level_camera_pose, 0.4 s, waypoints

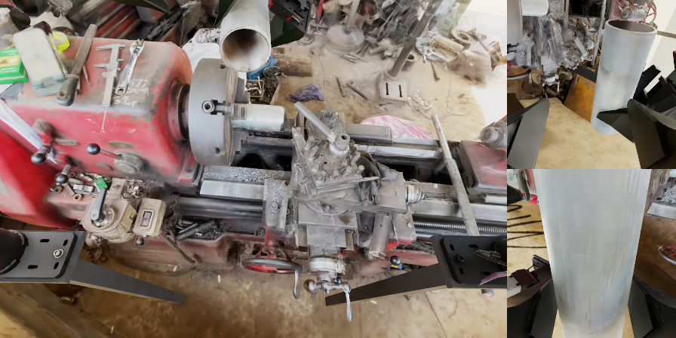R -16 198 353, -54 75 38, 82 57 3, 66. L -117 164 428, 73 63 27, 64 -76 6, 84. Camera 412, 0 85 52, 100 0 0
R496549338446575538582557503066 L471541357573563527564424506084

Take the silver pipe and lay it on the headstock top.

R488550336436570530575566507025 L473539355576561522561421505087
